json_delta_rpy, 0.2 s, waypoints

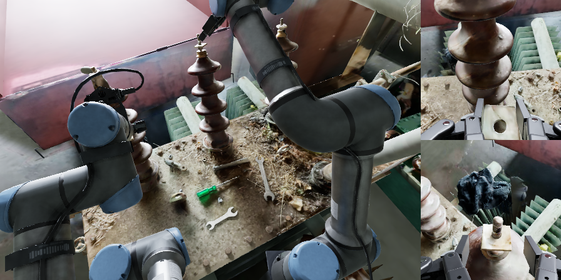R 688 9 515, 9 61 -79, 90 -38 -19, 61. L 324 251 403, 60 22 -77, 34 -94 0, 36. Camera -112 -13 903, 63 1 -78, -1 -100 -2

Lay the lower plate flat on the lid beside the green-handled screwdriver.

{"right": {"position": {"x": 1.8, "y": 3.5, "z": -3.7}, "rotation": {"roll": 0.0, "pitch": 0.0, "yaw": -0.4}, "grip": 0.61}, "left": {"position": {"x": 0.1, "y": -0.1, "z": 0.0}, "rotation": {"roll": 0.0, "pitch": -0.1, "yaw": 0.0}, "grip": 0.00}}
